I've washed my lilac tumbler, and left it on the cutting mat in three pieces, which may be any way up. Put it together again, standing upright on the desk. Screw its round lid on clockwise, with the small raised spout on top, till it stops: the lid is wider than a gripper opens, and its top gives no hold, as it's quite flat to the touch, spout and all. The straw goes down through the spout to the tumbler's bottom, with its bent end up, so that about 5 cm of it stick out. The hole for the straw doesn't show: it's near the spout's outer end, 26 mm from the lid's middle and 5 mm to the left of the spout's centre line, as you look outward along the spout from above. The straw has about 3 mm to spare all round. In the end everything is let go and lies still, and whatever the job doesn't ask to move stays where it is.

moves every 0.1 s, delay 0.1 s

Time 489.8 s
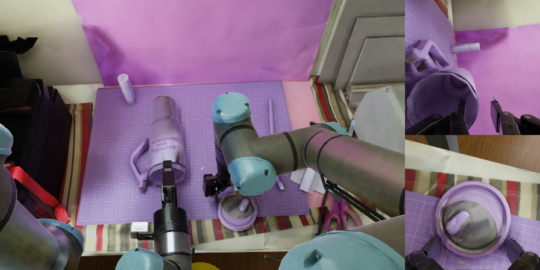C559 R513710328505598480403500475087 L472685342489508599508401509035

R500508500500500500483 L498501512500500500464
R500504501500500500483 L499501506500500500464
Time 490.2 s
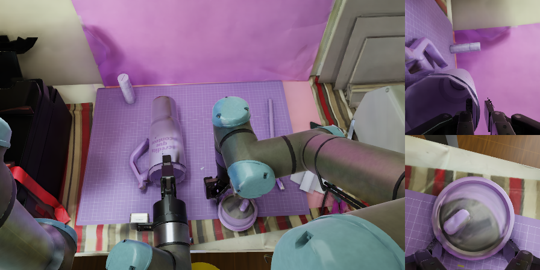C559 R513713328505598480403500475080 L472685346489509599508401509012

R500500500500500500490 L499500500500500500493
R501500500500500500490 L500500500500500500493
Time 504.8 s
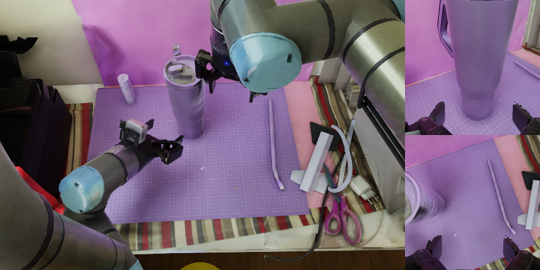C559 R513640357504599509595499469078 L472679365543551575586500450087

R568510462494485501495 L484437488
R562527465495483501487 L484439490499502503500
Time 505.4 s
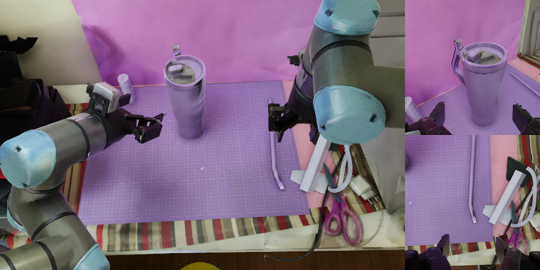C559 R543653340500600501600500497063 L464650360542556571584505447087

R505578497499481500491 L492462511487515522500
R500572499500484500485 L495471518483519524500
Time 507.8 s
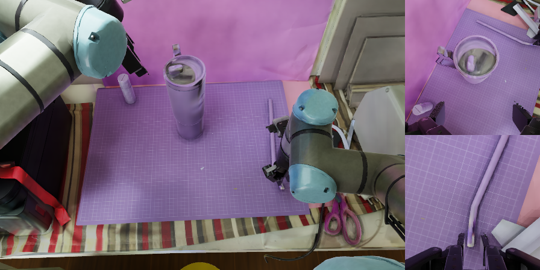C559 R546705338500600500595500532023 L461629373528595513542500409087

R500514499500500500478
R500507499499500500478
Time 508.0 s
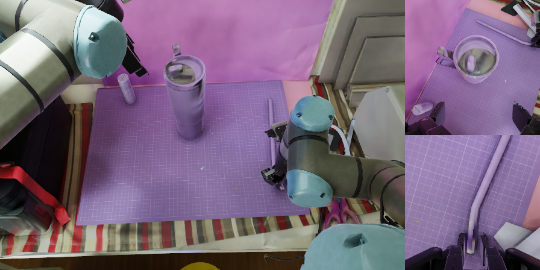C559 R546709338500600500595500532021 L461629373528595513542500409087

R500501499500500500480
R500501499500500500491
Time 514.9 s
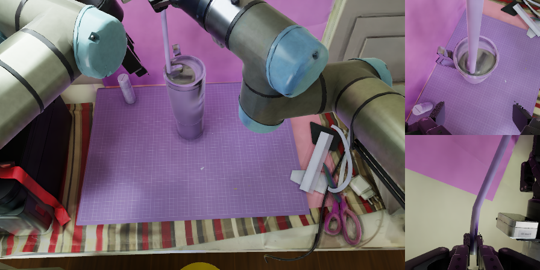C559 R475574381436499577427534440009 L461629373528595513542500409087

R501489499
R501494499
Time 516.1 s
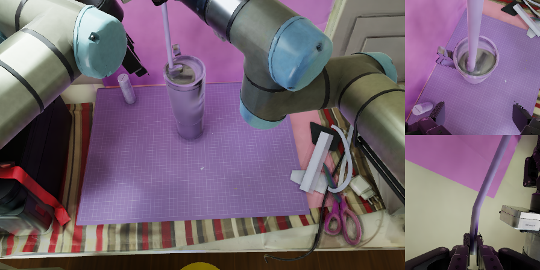C559 R475572381436498577428536441009 L461629373528595513542500409087

R499512500
R500511500
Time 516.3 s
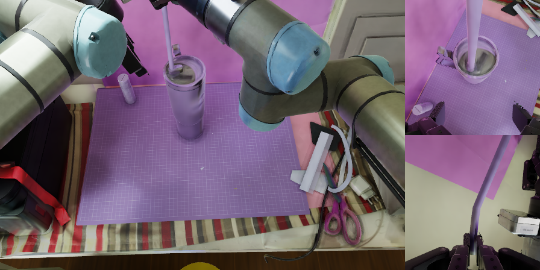C559 R475574381436498577428536441009 L461629373528595513542500409087

R499508500
R499504500
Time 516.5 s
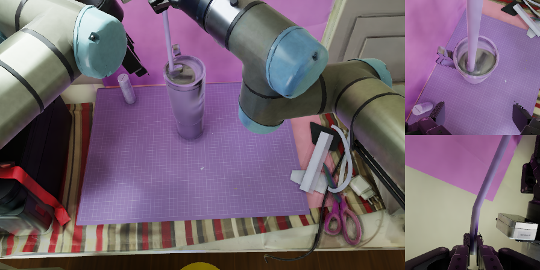C559 R475576381436498577428536441009 L461629373528595513542500409087

hold
hold
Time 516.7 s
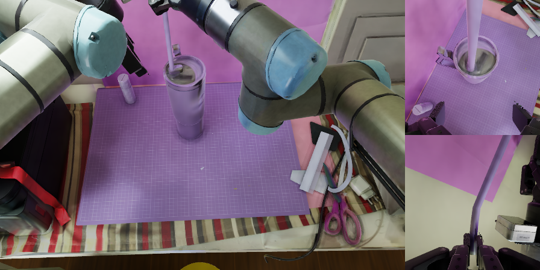C559 R475576381436498577428536441009 L461629373528595513542500409087

hold
R500511500
R500520500
R500539500500500499491
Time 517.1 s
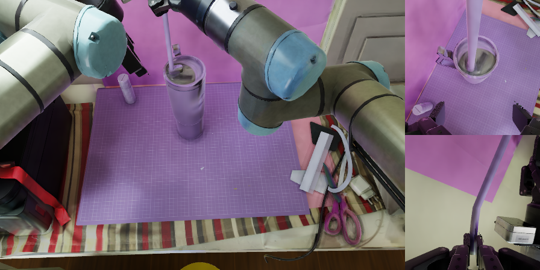C559 R475578381436498577428537441009 L461629373528595513542500409087

R500548500
R499560500
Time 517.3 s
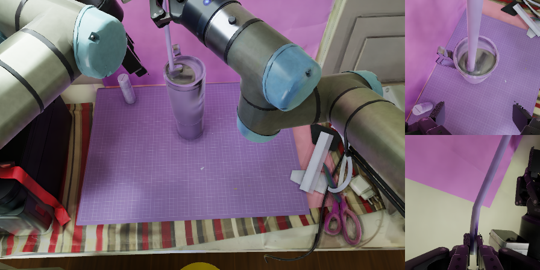C559 R475585381436499577428537441009 L461629373528595513542500409087

R499562500500500499491
R499565500
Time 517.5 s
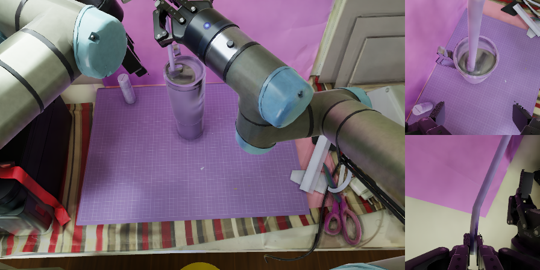C559 R475595381436499577428537441009 L461629373528595513542500409087

R500564500
R499563500500500499491
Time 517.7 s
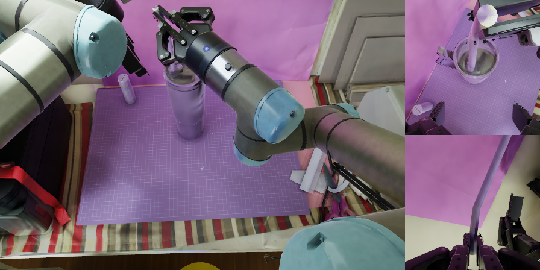C559 R474607381436499577428538441009 L461629373528595513542500409087

R499562500
R499554500
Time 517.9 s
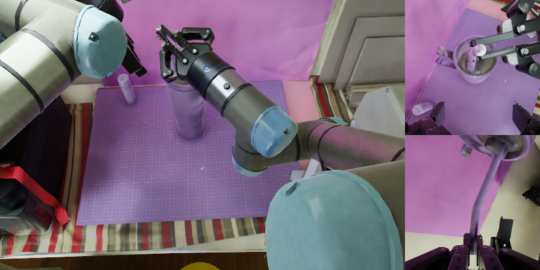C559 R474618381436500577429538441009 L461629373528595513542500409087

R500546500
R500532500500500499491
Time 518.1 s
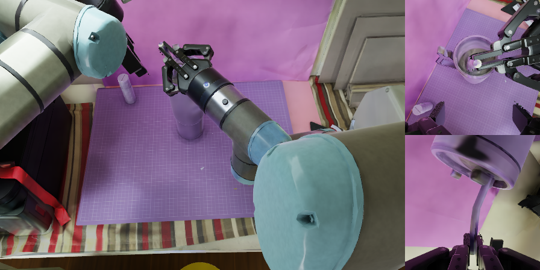C559 R474628381436500577429539441009 L461629373528595513542500409087

R500524500
R500511500500500499522
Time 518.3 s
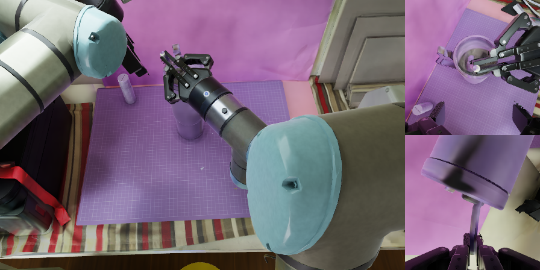C559 R474634381436500577429539441009 L461629373528595513542500409087

R500505500500500500522
R500500500500500500522
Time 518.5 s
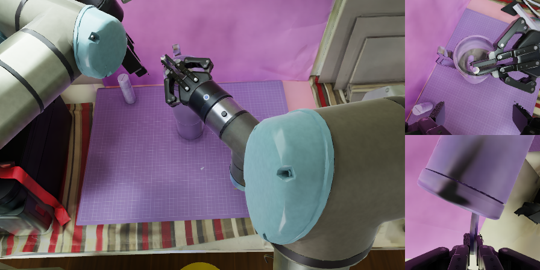C559 R474636381436500577429539441015 L461629373528595513542500409087

R500500500500500500511
hold
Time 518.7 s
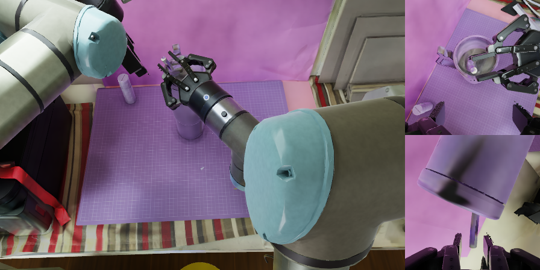C559 R474636381436500577429539441031 L461629373528595513542500409087

hold
R508498491
R516497482
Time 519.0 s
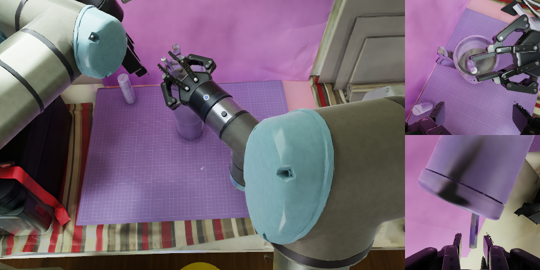C559 R474636381436501577429539441031 L461629373528595513542500409087

R530494466500500500538
R537493458500500500538
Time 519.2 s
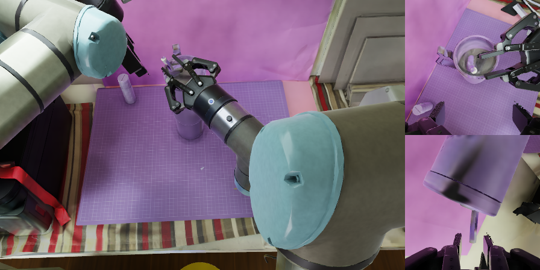C559 R478635377436501577429539441032 L461629373528595513542500409087

R534493462500500500540
R525494472500500500540
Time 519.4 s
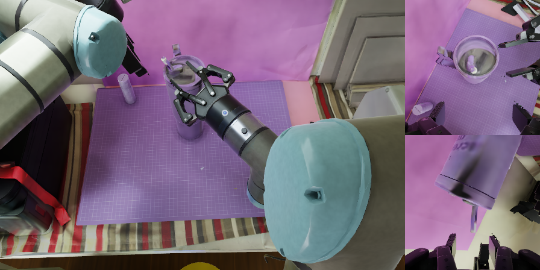C559 R484634369436501577429539441052 L461629373528595513542500409087

R512497487500500500529
R505498494501500500516
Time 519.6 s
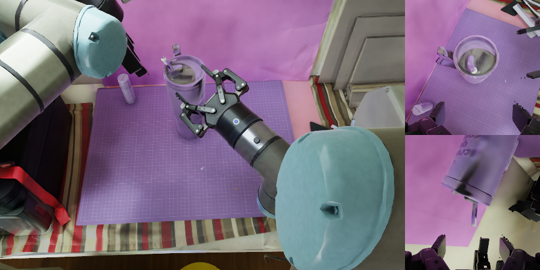C559 R488633364436501577429539441078 L461629373528595513542500409087

hold
hold
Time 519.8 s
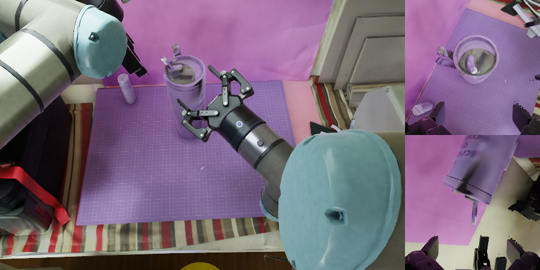C559 R489633364436501577429539441087 L461629373528595513542500409087

hold
hold
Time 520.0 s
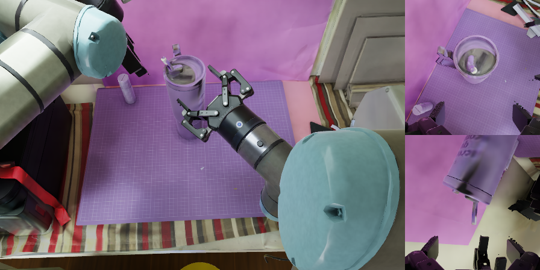C559 R489633364436500577429539441087 L461629373528595513542500409087

hold
hold
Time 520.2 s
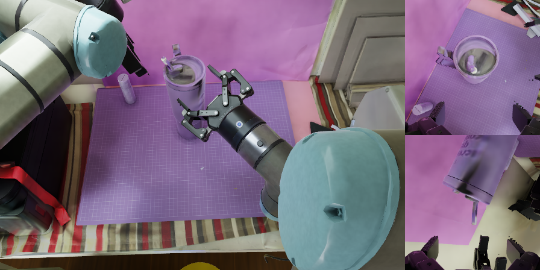C559 R489633364436500577429539441087 L461629373528595513542500409087

hold
hold
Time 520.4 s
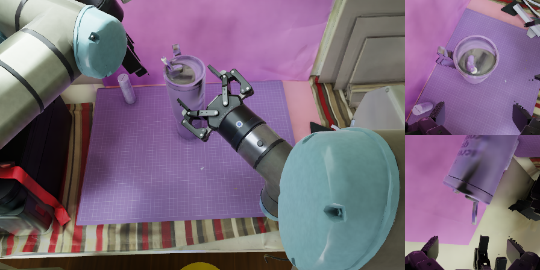C559 R489633364436500577429539441087 L461629373528595513542500409087

hold
hold
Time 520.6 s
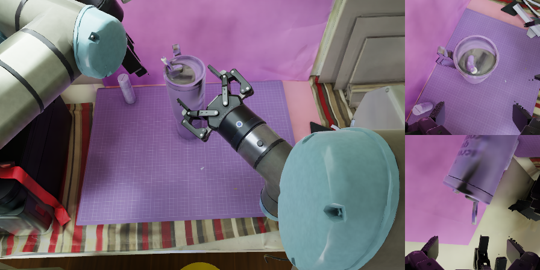C559 R489633364436500577429539441087 L461629373528595513542500409087

hold
hold
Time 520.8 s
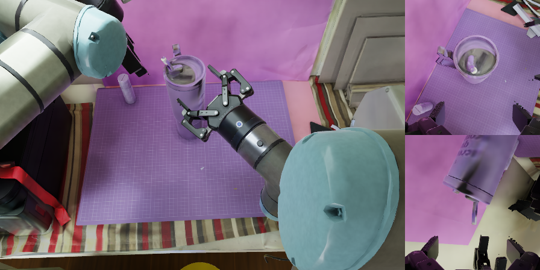C559 R489633364436500577429539441087 L461629373528595513542500409087

hold
hold
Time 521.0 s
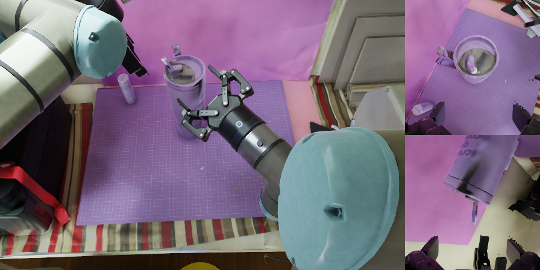C559 R489633364436500577429539441087 L461629373528595513542500409087

done
